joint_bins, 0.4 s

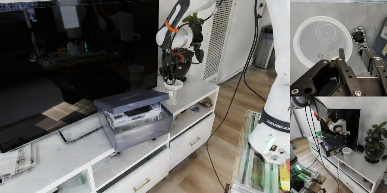R joints -16 30 -12 -117 10 148 -15, 529 -277 184, 0 1 -100, 32 95 1, 35. Camera 124 688 686, 43 -74 -51, -86 -50 0

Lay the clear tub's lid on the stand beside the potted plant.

127 134 129 131 129 131 127 102
